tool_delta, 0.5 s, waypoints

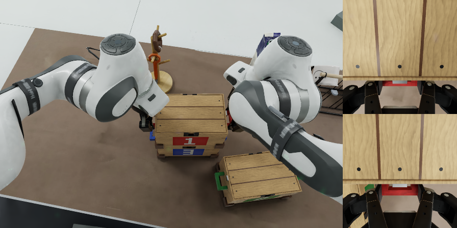R 183 695 331, -18 98 -1, 0 1 100, 57. L -72 692 332, 10 99 -1, 0 -1 -100, 57. Camera 880, -1 89 45, 100 1 0

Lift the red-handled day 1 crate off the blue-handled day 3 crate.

R541501469499500500460 L469509460500500500459
